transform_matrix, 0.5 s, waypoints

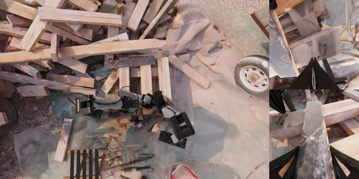R 218 -38 13, -2 77 -63, 100 1 -1, 75. L 118 79 42, -3 2 -100, -100 4 3, 3. Camera 50 -18 1168, 20 6 -98, 31 -95 0
right matrix: -0.002 1.000 -0.015 0.218 0.634 0.013 0.773 -0.038 0.773 -0.008 -0.634 0.013; gripper: 0.075
left matrix: -0.037 -0.999 -0.033 0.118 -0.999 0.037 0.022 0.079 -0.021 0.034 -0.999 0.042; gripper: 0.003

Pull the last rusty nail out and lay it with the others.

right matrix: 0.071 0.997 0.005 0.216 0.705 -0.054 0.707 -0.055 0.705 -0.047 -0.707 -0.010; gripper: 0.034
left matrix: -0.019 -1.000 -0.003 0.123 -0.988 0.018 0.152 0.081 -0.152 0.006 -0.988 0.024; gripper: 0.034
